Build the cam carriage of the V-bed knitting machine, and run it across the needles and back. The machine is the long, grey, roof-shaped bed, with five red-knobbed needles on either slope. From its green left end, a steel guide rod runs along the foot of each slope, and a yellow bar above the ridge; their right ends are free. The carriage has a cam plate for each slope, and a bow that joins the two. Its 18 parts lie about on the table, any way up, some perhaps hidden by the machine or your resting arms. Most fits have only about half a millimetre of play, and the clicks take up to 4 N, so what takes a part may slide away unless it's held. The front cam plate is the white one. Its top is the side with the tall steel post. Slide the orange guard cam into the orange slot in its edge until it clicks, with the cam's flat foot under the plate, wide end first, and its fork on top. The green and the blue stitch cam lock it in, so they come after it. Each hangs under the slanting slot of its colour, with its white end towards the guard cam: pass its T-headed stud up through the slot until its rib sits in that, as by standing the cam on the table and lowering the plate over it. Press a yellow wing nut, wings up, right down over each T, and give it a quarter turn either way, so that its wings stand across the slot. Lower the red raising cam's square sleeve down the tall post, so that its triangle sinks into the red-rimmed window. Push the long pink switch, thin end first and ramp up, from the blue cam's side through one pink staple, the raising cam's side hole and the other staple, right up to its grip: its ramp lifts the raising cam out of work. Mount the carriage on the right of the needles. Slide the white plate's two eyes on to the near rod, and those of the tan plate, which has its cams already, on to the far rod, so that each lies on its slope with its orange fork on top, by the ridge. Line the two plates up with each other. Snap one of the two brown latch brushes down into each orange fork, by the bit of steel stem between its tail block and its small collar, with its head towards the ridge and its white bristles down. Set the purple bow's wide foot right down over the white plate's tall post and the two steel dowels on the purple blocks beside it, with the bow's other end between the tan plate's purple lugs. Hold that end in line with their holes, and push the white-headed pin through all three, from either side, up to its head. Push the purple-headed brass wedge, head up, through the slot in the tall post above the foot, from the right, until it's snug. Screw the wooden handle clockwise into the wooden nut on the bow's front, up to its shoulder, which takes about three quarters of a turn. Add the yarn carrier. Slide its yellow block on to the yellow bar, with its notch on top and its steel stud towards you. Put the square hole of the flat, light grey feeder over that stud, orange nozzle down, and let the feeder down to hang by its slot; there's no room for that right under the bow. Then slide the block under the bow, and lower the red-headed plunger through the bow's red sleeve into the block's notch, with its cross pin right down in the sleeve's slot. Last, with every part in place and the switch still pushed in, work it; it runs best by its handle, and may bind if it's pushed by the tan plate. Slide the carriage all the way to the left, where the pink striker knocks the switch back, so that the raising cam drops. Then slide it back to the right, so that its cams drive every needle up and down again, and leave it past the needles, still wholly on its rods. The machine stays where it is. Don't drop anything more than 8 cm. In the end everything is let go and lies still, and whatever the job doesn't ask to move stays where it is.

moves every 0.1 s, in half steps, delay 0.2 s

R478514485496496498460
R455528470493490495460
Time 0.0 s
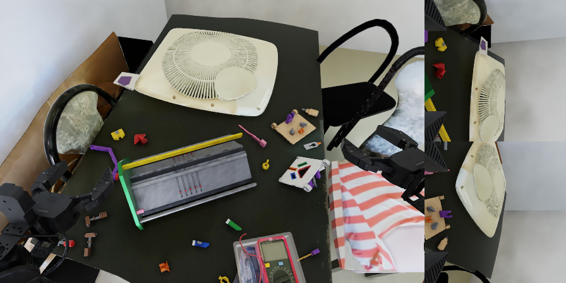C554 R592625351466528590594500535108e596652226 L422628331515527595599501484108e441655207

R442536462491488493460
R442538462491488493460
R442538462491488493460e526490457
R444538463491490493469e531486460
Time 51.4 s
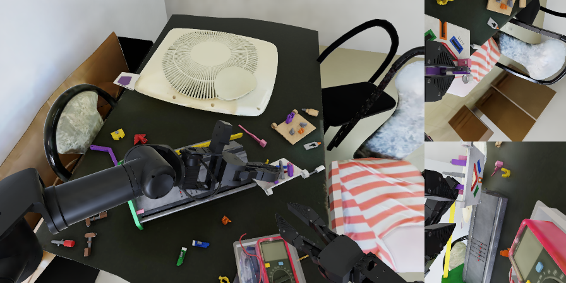C554 R539643301448540575422513439035e652580240 L539644328589543515536453420011e415594269

R493486507501486492500 L457492505509498505490e471500474
R493486509503488492500 L459498491507498505490e468506468
R487494504499482490500 L444500477511496505490
R483490508500480488500 L428500477513494508490
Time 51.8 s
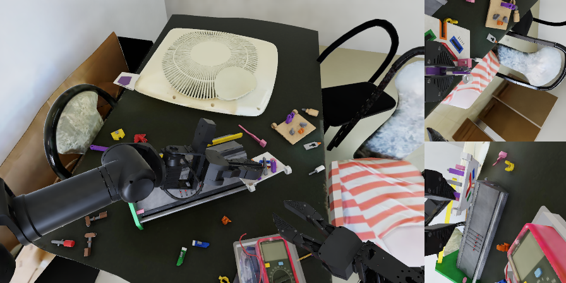C554 R537643301442546568431517430035e652577240 L528643328586546520540462417011e407592262

R491490511503488492500 L460498483508498503490
R487488510503486492500 L463500477508498503490
R485496506500482488500 L452504464509498505490
R483490510502480488500 L439508460511496507490
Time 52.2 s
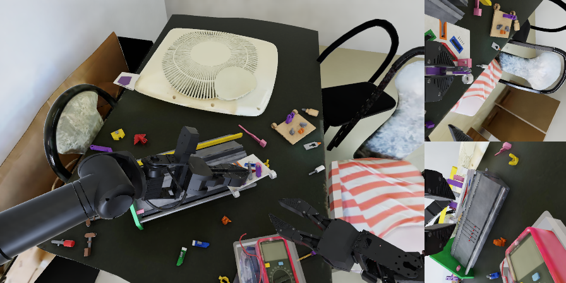C554 R535642302439550561440520423035e652577242 L519643325584547525543468415011e401592254

R487490508501486494500 L465504473508498503490
R487492510501486492500 L468506470506498503490
R483498506500482488500 L457510458510498503490
R479492509502480488500 L446516451509496505490e468506417
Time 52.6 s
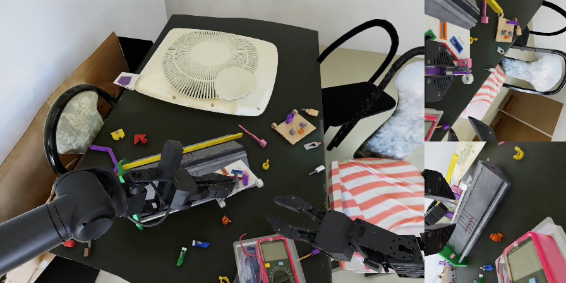C554 R533643302436556553451524416035e651580246 L510644318582549529545476414011e394591243

R485490508501488494500 L470510464
R485492508501486494500 L474510463506498503490
R483500506499480490500 L466516451510498503490
R478496511500480488500 L455524442507496505490
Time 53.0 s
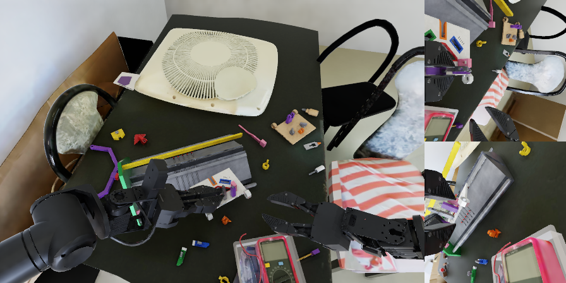C554 R530643303434562543466526410035e648585254 L500646309580550535548484414011e390591230

R485494508501488492500 L475514461
R481494506501486494500 L481514459506498501490
R481502504499480490500 L474520448510498503490
R477500509500478488500 L466532435505498505490
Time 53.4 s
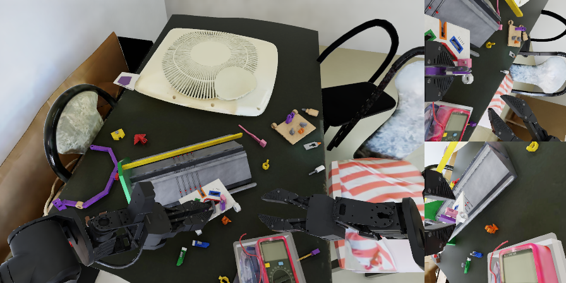C554 R527643303435567534479527406035e644589261 L494650301577550539549491413011e387590218

R485496508501488492500 L483518460
R483498506501488492500 L487520458504498501490
R484506502497482490500 L483526445510498503490
R477506505498478488500 L478536433506496503490
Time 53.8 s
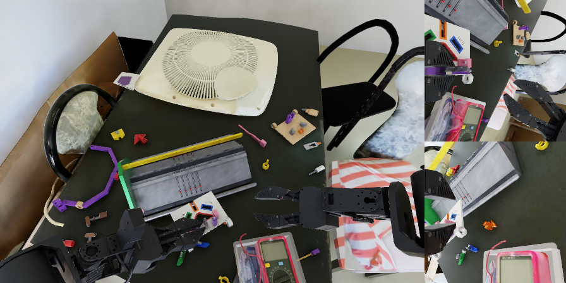C554 R525644304436572528489528405035e639592268 L490653293576550541550496413011e387589208

R485504504499486492500 L489522456
R483504504501486492500 L493524457
R485508504499482490500 L493530447502498500490
R479510503498478488500 L490542434
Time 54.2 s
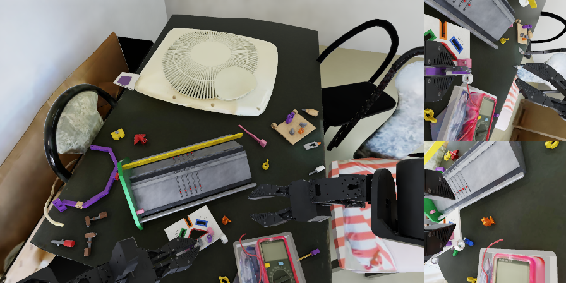C554 R522645305439577519503527404035e634593275 L487659283575550544551500414011e388586200

R486506502499486492500 L495526457e501488492
R482510502499482490500 L498512484e499492504
R477518503498472482500
R473524507497466479500
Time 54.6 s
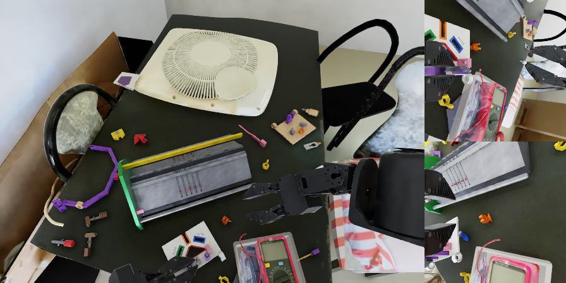C554 R519647305443582510518525405035e627591281 L485664275574550545552500414011e388585197

R473526507497466479500
R477530507497468477500
R477530505499468478500
R479534507499466480500
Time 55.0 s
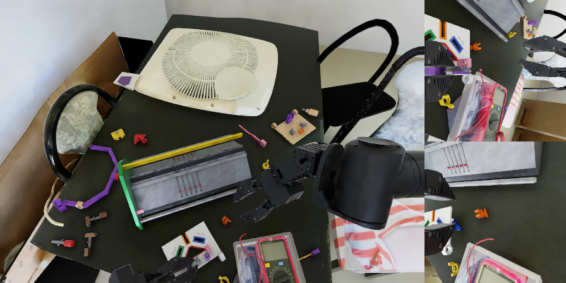C554 R513653306457590494546516413035e616586290 L485664275574550545552500414011e388584197

R481538506497466479500
R485544506497468477500
R485546506499468478500
R489530505500480486500
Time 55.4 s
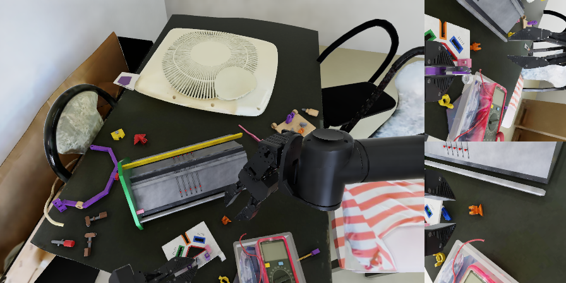C554 R510660307471595485565507424035e606583296 L485664275574550545552500414011e388584197

R494526503499492494500
R494528501500496498500
R494530499500496498500
R496524498498496498500e483492506
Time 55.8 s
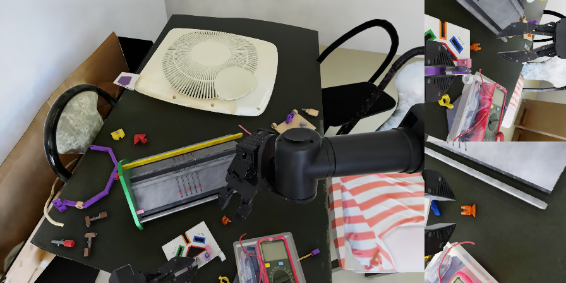C554 R509666308479596482572503430035e598582299 L485664275574550545552500414011e388584197

R496520499498496498500e483488504
R498514504
R496514501500496498500
R496514499
